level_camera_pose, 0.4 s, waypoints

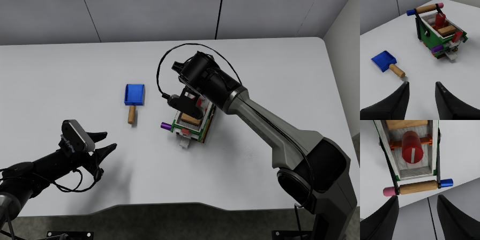R 51 660 394, 9 91 40, -89 -10 44, 48. L -192 703 246, 64 53 56, 66 0 -75, 34. Camera 853, -1 92 40, 100 1 0
R513665348509591540411490544048 L452676311564553556566500425034

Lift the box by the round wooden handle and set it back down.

R516668350484596523441472576049 L452676312564553556566500425034
